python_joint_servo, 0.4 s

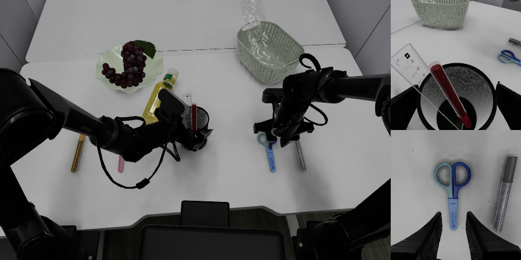R joints 19 99 -46 0 44 15, 251 -228 63, 0 0 -100, 1 -100 0, 30. L joints -48 108 -36 -1 -38 2, 295 -6 97, 60 -63 -49, -73 -69 -1, 97. Camera -114 -1 697, 54 -1 -84, -1 -100 1
right.servo_j([0.325, 1.734, -0.809, 0.008, 0.776, 0.269])
right.gripper.move(0.030)
left.servo_j([-0.836, 1.878, -0.622, -0.022, -0.668, 0.041])
left.gripper.move(0.097)

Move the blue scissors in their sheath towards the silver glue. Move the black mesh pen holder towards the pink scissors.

right.servo_j([0.327, 1.665, -0.871, 0.005, 0.912, 0.269])
right.gripper.move(0.031)
left.servo_j([-0.842, 1.804, -0.544, -0.022, -0.645, 0.043])
left.gripper.move(0.100)
